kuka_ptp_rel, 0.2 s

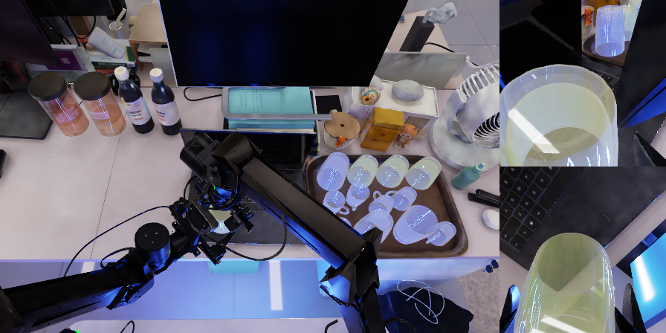R joints 47 120 122 -84 1 98, 289 12 162, 9 7 -99, -76 -63 -11, 58. L joints -42 84 25 45 5 10, 287 19 129, 64 -72 -26, -76 -64 -10, 87. Camera -4 -29 847, 51 -3 -86, -1 -100 2

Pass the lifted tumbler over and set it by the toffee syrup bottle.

R: GRIP(17.2)
L: PTP_REL {A1 -0.24, A2 1.62, A3 1.16, A4 0.44, A5 -0.20, A6 -0.06}
L: GRIP(83.4)
